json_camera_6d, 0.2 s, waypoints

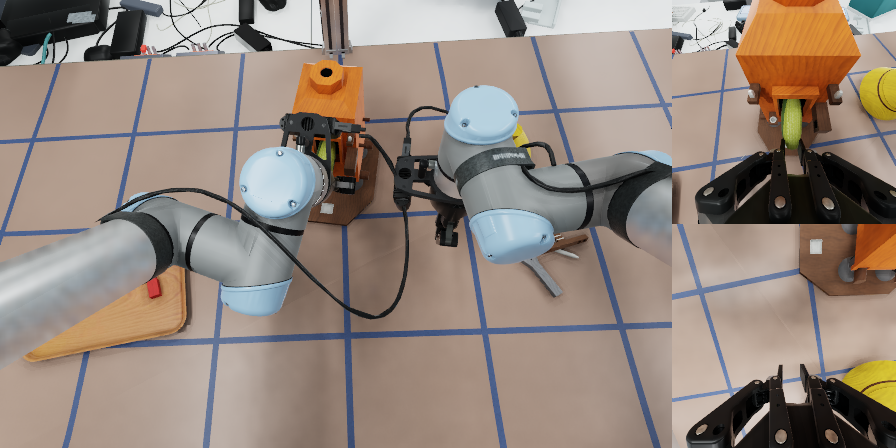R 188 8 766, 7 42 90, 15 -90 41, 30. L -26 -74 761, 12 -9 99, 99 11 -11, 23. Camera 798, -5 -42 -91
{"right": {"position": [0.188, 0.008, 0.766], "rotation": [-0.987, -0.105, 0.122, 0.147, -0.900, 0.410], "gripper": 0.030}, "left": {"position": [-0.026, -0.074, 0.761], "rotation": [0.100, -0.990, -0.100, 0.988, 0.110, -0.110], "gripper": 0.023}}

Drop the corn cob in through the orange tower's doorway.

{"right": {"position": [0.188, 0.008, 0.766], "rotation": [-0.987, -0.105, 0.122, 0.147, -0.900, 0.410], "gripper": 0.029}, "left": {"position": [-0.025, -0.078, 0.762], "rotation": [0.101, -0.990, -0.099, 0.988, 0.112, -0.111], "gripper": 0.000}}
